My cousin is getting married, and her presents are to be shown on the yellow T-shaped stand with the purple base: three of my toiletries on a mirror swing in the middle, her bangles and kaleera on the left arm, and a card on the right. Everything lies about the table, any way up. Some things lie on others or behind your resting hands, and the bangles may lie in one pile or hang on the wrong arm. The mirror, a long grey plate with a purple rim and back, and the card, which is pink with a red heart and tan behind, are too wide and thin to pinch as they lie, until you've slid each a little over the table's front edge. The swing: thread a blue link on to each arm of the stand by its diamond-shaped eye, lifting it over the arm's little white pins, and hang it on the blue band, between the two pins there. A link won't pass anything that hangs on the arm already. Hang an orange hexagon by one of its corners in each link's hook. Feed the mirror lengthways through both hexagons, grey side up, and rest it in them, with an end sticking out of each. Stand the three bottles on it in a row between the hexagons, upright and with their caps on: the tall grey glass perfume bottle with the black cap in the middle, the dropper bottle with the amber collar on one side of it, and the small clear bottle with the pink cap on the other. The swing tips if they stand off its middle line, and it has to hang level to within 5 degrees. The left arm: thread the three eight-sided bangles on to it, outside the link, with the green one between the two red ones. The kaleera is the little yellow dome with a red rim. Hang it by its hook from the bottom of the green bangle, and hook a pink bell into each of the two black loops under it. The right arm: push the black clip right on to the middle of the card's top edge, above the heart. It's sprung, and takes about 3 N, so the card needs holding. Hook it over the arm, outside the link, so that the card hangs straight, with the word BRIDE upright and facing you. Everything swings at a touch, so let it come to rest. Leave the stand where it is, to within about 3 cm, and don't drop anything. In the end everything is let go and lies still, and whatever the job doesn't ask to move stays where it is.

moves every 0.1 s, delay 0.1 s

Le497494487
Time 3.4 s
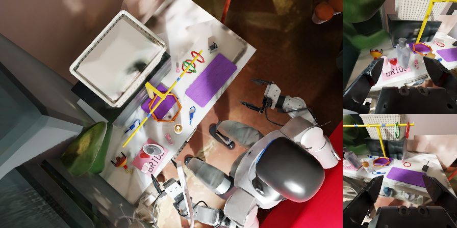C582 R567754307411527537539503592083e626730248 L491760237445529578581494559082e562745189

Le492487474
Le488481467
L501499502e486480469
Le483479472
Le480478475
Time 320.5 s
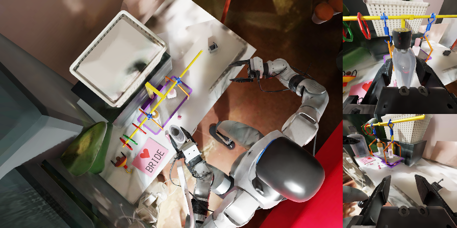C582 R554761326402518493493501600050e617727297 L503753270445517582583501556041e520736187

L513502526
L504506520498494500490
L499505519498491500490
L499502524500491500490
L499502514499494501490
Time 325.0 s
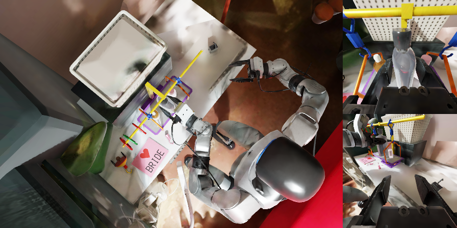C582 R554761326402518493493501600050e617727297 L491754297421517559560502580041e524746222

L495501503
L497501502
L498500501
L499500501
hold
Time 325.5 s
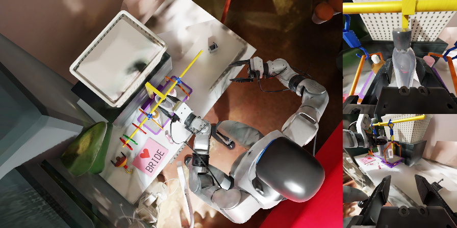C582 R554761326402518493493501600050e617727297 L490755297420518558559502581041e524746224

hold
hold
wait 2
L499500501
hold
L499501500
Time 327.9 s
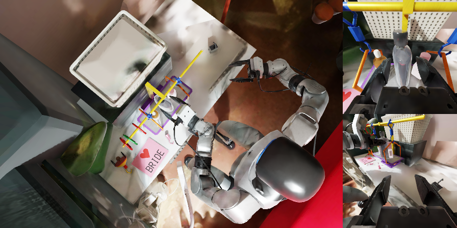C582 R554761326402518493493501600050e617727297 L494755295420516558558499581051e526747222

L513503490
L513505489
L515505488
L510505492
L509505493
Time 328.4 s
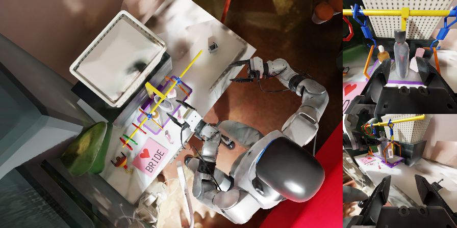C582 R554761326402518493493501600050e617727297 L499754291420516558559499581051e528748218

L508506493
L509506492
L509506492
L509507492
L508507493
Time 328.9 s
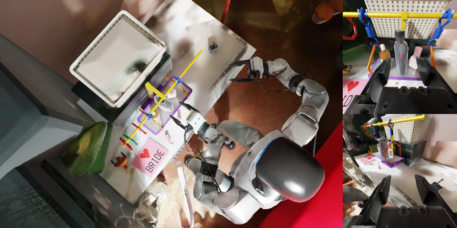C582 R554761326402518493493501600050e617727297 L502754289420516558559499581051e528749217

L506507494
L504506496
L503507497
L503507497
L503507497
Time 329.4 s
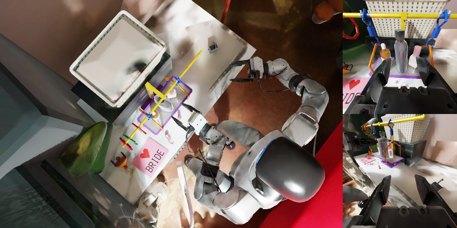C582 R554761326402518493493501600050e617727297 L503753288420515558559499581051e529749216

L503507497
L503507497
L503507497
L502505498
L501503499
L500502499
hold
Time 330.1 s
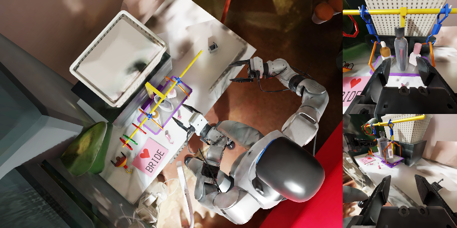C582 R554761326402518493493501600050e617727297 L504755288420517558559501581051e529749215

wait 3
L500505485498498496500
L499510471496497494500
L499512463496496491500
L498511463496497490500
L496510463495497490500
L494510466495497490500
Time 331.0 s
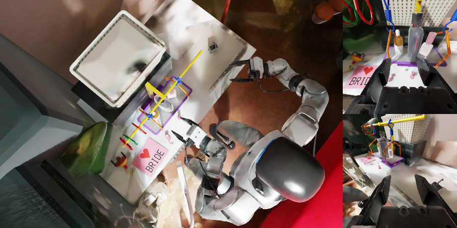C582 R554761326402518493493501600050e617727297 L503760274420528553555501583051e530749204

L489511468495496489525e503493474
L484513469494495489525e501491475
L481513471493496490514
L477513474493496490500
L474514475492496489500
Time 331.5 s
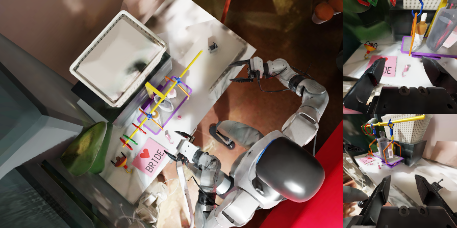C582 R554761326402518493493501600050e617727297 L497765259421543544550504587075e528745193

L471515475492496488500
L470516474491495488500
L469517474491495488500
L468516474492494488500
L467516473491494488500
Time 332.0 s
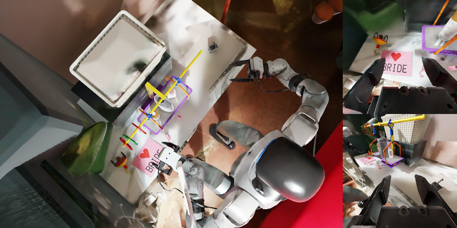C582 R554761326402518493493501600050e617727297 L485771248427560533546508588075e522738188

L467515473491494488500
L467515472491494488500
L476511479494495492500
L474511481494494491500
L470511483493494491500
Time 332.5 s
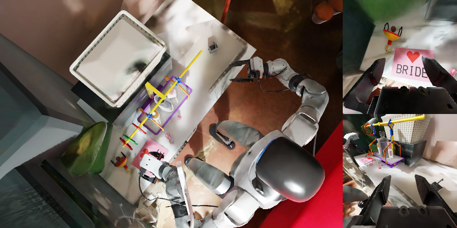C582 R554761326402518493493501600050e617727297 L473778239436574520543513589075e516732188

L468511481492494490500
L477511482494495492500
L481510487495495493500
L481507493496495494500
L482505496496495495500
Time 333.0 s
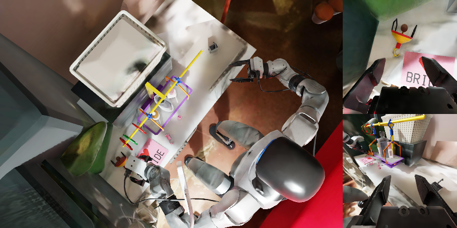C582 R554761326402518493493501600050e617727297 L463782235444582511541516590075e510730194

L486505495496495495500
L487504495497496496500
L488502495498496497500
L488501496498497498500
L488501497498497498500
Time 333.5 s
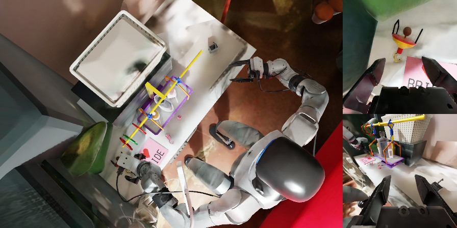C582 R554761326402518493493501600050e617727297 L459785235450586505540518590075e507729200

L488501497498497498500
L491500496499497499500
L494498496
L495497497
L495496498
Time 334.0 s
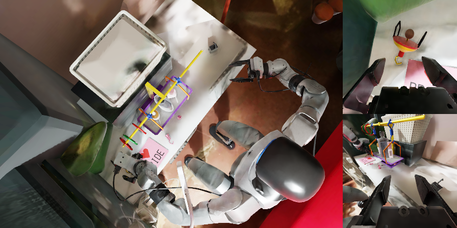C582 R554761326402518493493501600050e617727297 L457786235452588502539519590075e506728204

L495496498
L495496498
L495496498
L495496498
L495496499
L495496498
L495496498
L495495499
L495495499
L495495499
L495495499
L495495499
L496496499
L497497499
L498498499
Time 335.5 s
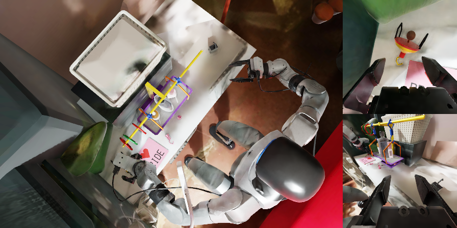C582 R554761326402518493493501600050e617727297 L456785235451587502538519590075e505728204

L498498499
L498498499
L498499499
L499499500
hold
hold
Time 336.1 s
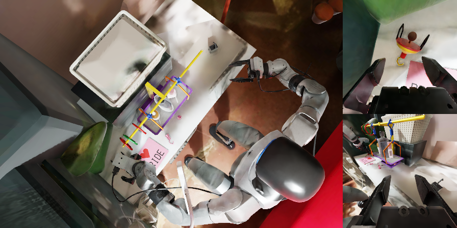C582 R554761326402518493493501600050e617727297 L455785235451587502538519591075e505728204

hold
L500505500
L499510500
L499512500
L500512499
L500510499
L500509499
